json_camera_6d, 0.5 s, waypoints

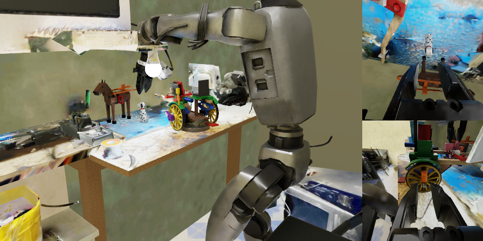R 142 -62 1013, -84 29 -46, -53 -22 82, 21. L -128 -102 993, -20 89 41, -48 28 -83, 32. Camera 302, 0 -96 -29
{"right": {"position": [0.142, -0.062, 1.013], "rotation": [-0.133, -0.930, -0.341, -0.531, -0.224, 0.817], "gripper": 0.021}, "left": {"position": [-0.128, -0.102, 0.993], "rotation": [0.855, 0.363, -0.370, -0.479, 0.282, -0.831], "gripper": 0.032}}

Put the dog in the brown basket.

{"right": {"position": [0.142, -0.062, 1.013], "rotation": [-0.134, -0.931, -0.340, -0.530, -0.222, 0.818], "gripper": 0.021}, "left": {"position": [-0.133, -0.076, 1.001], "rotation": [0.846, 0.369, -0.384, -0.491, 0.258, -0.832], "gripper": 0.032}}
